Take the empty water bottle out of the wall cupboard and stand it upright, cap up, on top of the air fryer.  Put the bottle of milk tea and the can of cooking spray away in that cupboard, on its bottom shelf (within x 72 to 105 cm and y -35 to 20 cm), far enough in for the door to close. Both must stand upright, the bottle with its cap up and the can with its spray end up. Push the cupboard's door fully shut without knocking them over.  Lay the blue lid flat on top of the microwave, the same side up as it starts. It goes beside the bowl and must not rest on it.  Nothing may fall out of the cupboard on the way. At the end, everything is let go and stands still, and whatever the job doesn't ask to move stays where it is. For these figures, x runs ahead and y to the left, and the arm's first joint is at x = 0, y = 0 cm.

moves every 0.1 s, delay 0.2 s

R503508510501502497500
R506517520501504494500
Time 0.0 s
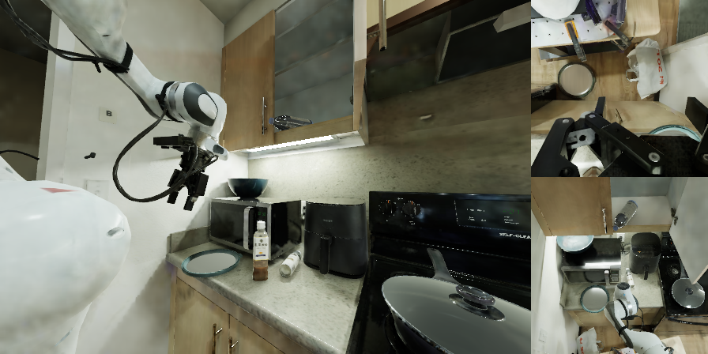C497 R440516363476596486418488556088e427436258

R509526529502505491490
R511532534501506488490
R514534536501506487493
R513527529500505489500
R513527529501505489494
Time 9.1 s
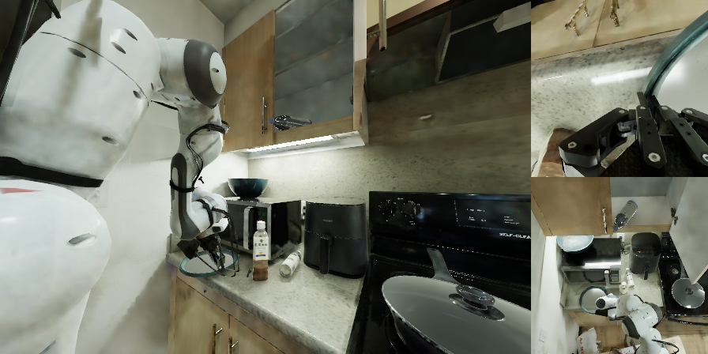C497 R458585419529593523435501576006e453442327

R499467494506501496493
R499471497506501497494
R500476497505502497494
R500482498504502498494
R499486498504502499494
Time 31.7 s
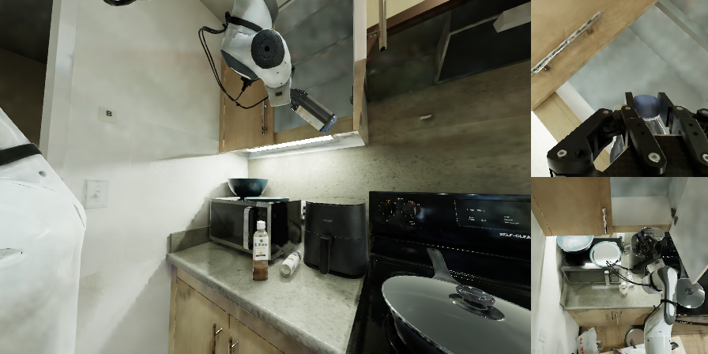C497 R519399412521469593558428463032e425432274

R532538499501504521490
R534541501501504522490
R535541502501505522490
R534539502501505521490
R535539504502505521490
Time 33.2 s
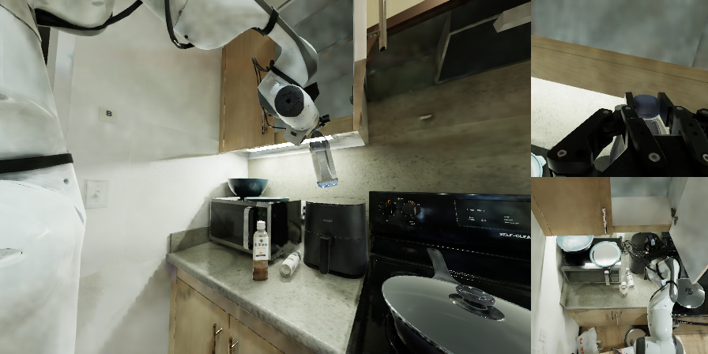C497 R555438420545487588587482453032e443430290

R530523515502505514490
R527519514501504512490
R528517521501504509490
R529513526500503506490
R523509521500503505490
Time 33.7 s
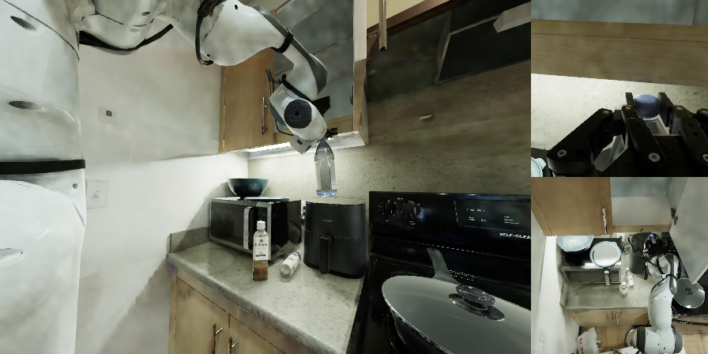C497 R564446425548492587587495451032e450431298

R522508521500503505490
R521508520500503504490
R519506518500503504490
R517506515500503504490
R515507512500503504490
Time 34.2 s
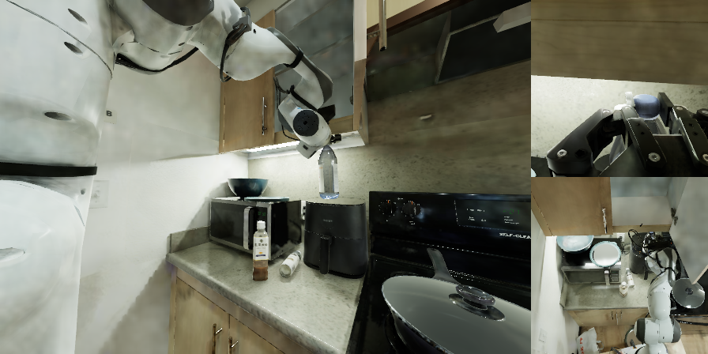C497 R571448434549492587587496451032e458434306

R512508510500503504490
R510508507499503504490
R508508505499503504490
R506509502500503504490
R504510500500503504490
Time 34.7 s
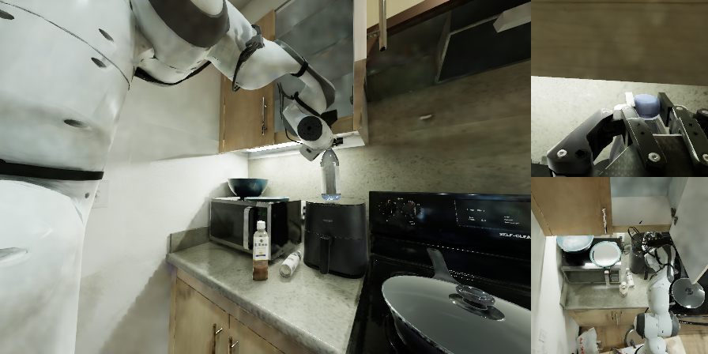C497 R575450439549493587587496451032e462437311

R503510498500503504490
R502509497500503503490
R502508496500502503490
R501506496500502502490
R501506496500502502490
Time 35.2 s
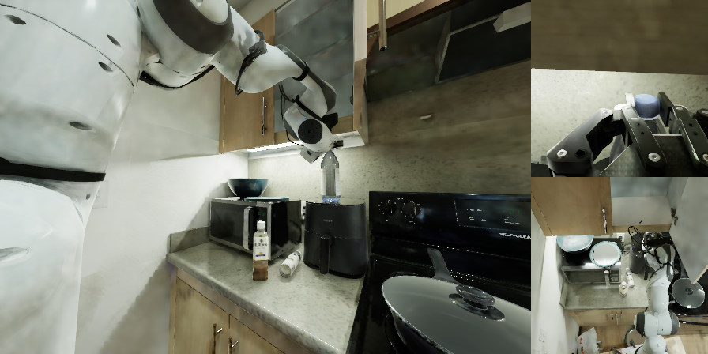C497 R576452440549493587587498450032e463437313

R501506496500502502490
R501506496500502502490
R501506496500502502490
R501505496
R500505497
R499505498
R498505498
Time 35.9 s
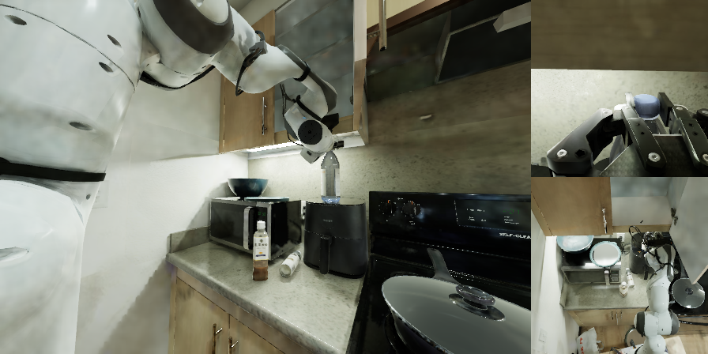C497 R577453440550493586586500450032e464437313

R498504498
R499504498
R499503497
R499503497
R499503498499501501540
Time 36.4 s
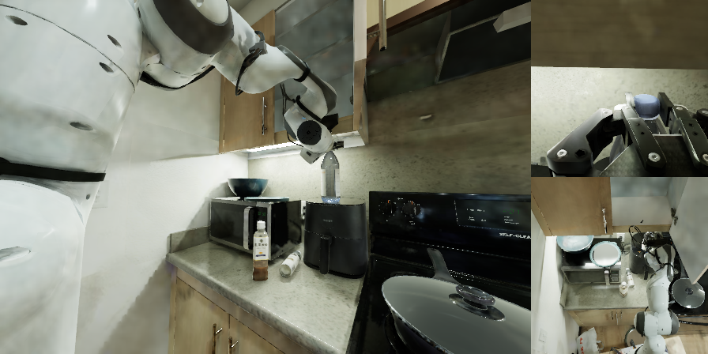C497 R577453440551493586586499449032e463437313

R499503498499500501540
R499503498499500500540
R498497500501499499540
R499492501501499499537
R499490501502499498528
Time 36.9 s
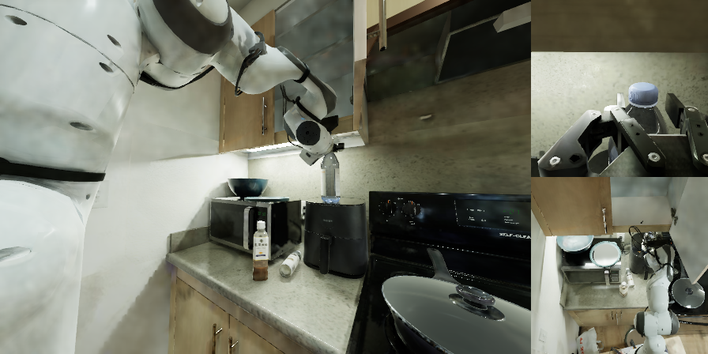C497 R577456439552496585585500448055e463437313

R499490501502499498519
R499492501501499499509
R500495501
R501498501
hold
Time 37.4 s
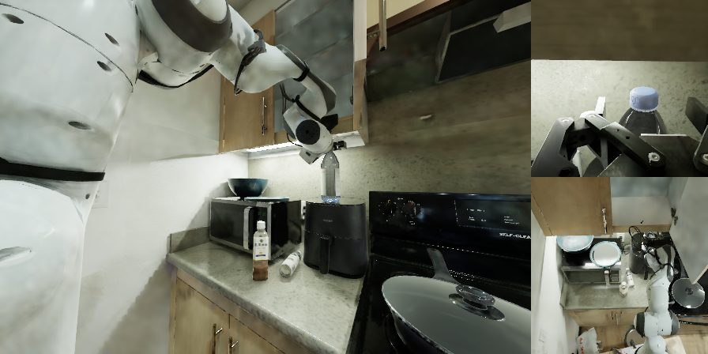C497 R576454439552495586586499448088e463437312

R501501502
R501501502
R501501501
R501501501
R499501497
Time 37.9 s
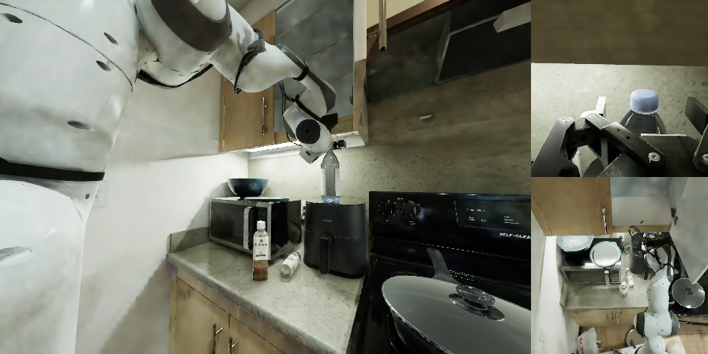C497 R576454439551495586586499449087e463437312

R496500492
R488500480
R481499467
R470504459
R463509455500498501500
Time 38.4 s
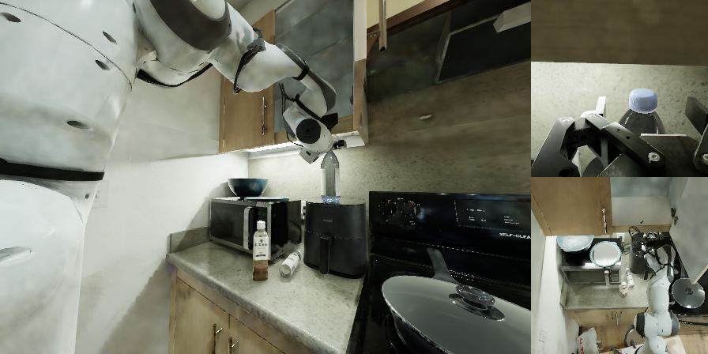C497 R576454438551495586586498449087e462436311

R466509464
R465520472499496500500
R465529478498494500500
R463538482497493500500
R471532485498494500500
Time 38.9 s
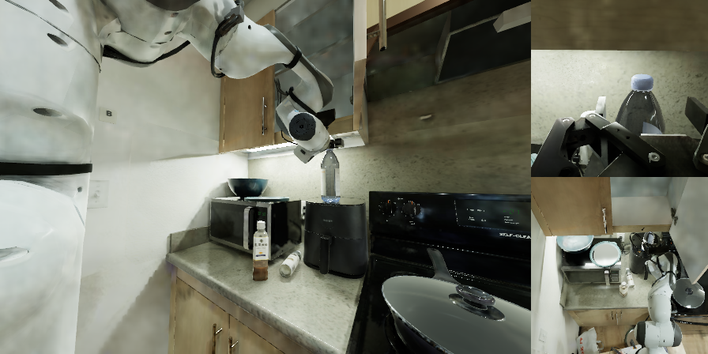C497 R567456428549496587587499451087e454432302

R472532483498494500500
R472533482498493500500
R470537480498493500500
R475529482499495500500
R475530481500494500500
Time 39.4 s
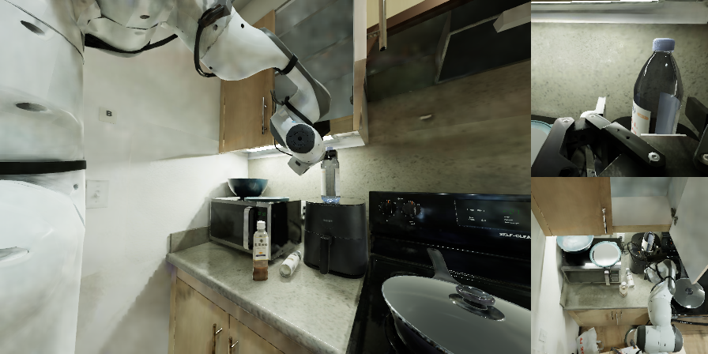C497 R559469425542499591591497458087e451431298

R474531480500494500500
R472536477499493499500
R477528480499495499500
R477529479499494499500
R476529479499494498500
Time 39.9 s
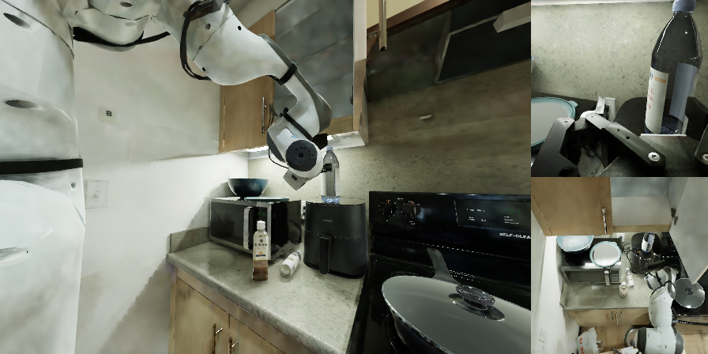C497 R550484420533501594594498467087e449430295

R474534477499493498500
R479527480500495498500
R478528479500495498500
R476529478500495498500
R474533477500494498500
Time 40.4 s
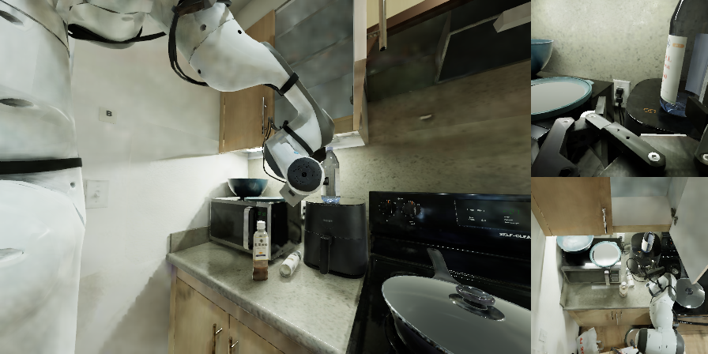C497 R544495416526502597597499474087e449430294

R479525480500496498500
R479526479500495498500
R478528479500495498500
R476533478499494498500
R481527481500496498500
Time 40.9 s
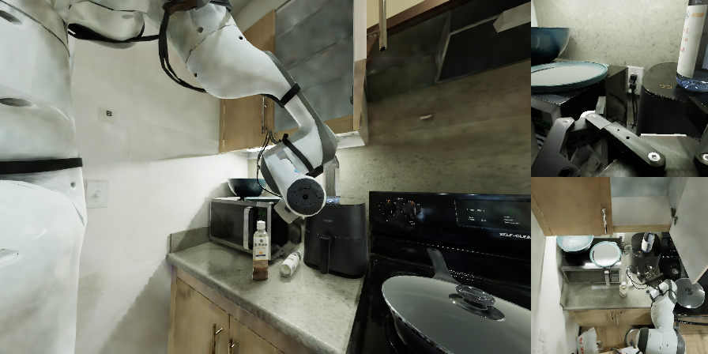C497 R536506411518503598598499482087e449430293

R481529482500495498500
R480532483500495498500
R477537481499494498500
R483530484500496498500
R482531485500496498500
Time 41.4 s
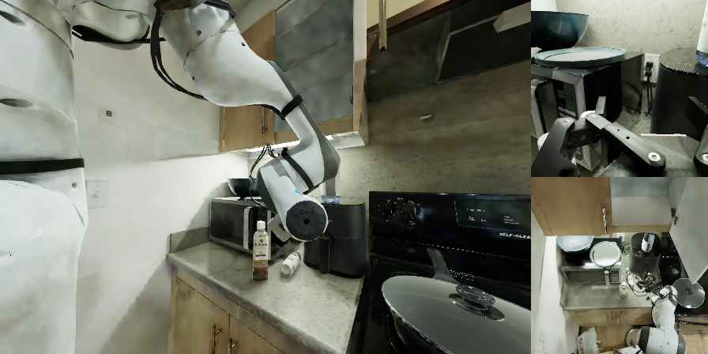C497 R528517406510504599599500490087e451430294

R480531485500495498500
R476536484500494498500
R482529487500496498500
R481530489500496498500
R479531491500495498500
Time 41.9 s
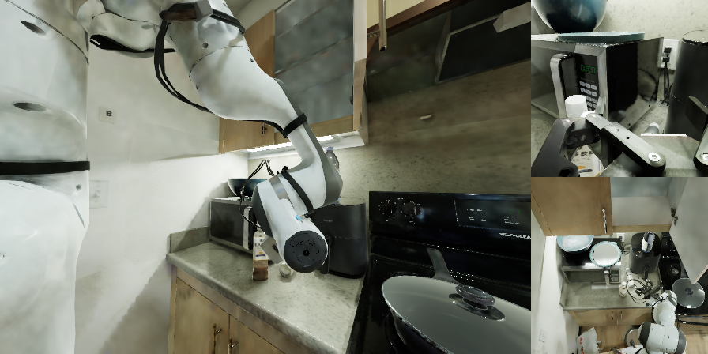C497 R519529401503505600600500497087e455431297

R474535492500494498500
R481528493500496498500
R481528495500496498500
R482526497500496498500
R481525498500496497500
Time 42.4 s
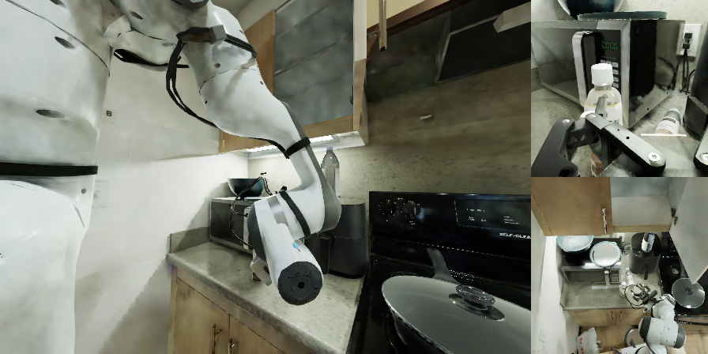C497 R511541399495506600600501505087e460434302

R482523499500497497500
R484520500501497498500
R489513501501498498500
R491510501
R492508501500499497500
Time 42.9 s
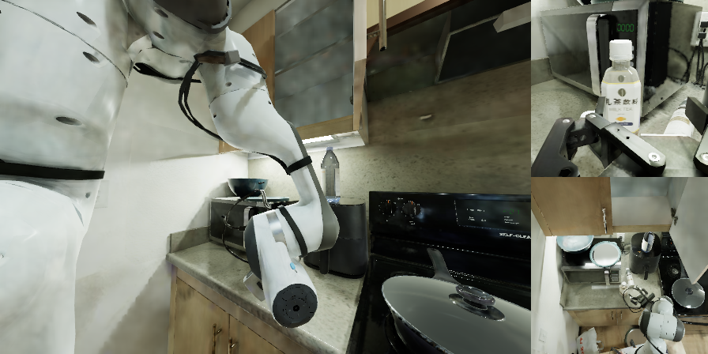C497 R504549399490507599600502510087e465436307

R492508501500499497500
R492507501501499497500
R492508501501499497500
R492509501
R494508501501499498500
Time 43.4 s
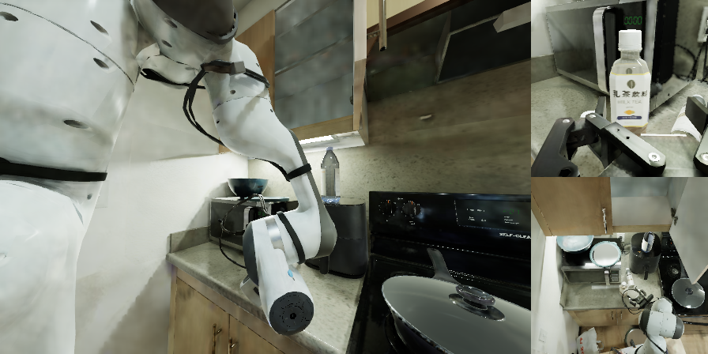C497 R502552399489507599599502511087e467437309

R496505501
R498503501
R499501501500500497500
R500500501500500497500
R500500501500500497500
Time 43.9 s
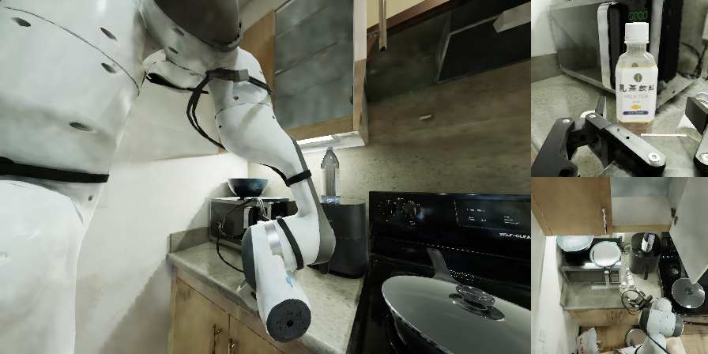C497 R500554399487507599599503512087e468438310

hold
hold
hold
hold
hold
